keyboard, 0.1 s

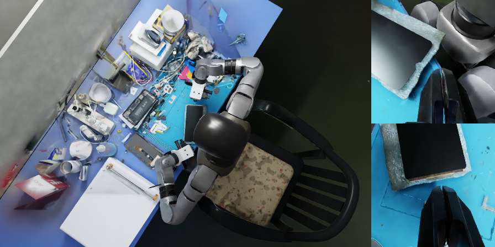R 54 1197 233, -15 79 -60, -97 1 26, 0. L 41 1198 17, 68 64 36, 47 0 -88, 0. Camera 1228, 1 99 11, 100 -1 0

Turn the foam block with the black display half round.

R> d9 f2 w1 L> a6 f1 w1
